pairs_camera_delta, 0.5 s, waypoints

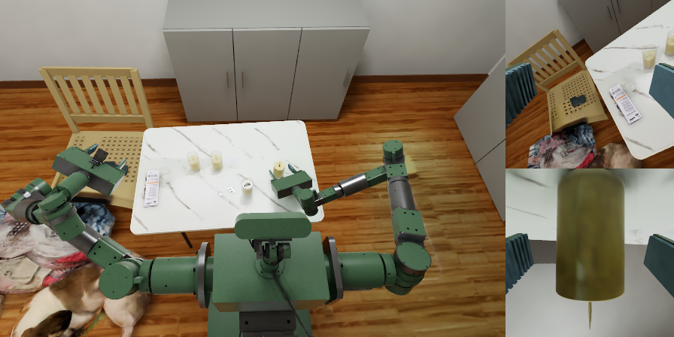R 123 8 1350, -32 -51 80, -93 30 -18, 86. L -434 -37 918, -1 -39 92, 85 49 21, 86. Camera 1212, 1 -51 -86

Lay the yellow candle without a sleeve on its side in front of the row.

R: position x=-4 y=-5 z=+9 rotation rx=-0.2 ry=+0.2 rz=-0.4 grip=+1 | L: position x=+0 y=+0 z=+0 rotation rx=+0.0 ry=+0.1 rz=+0.0
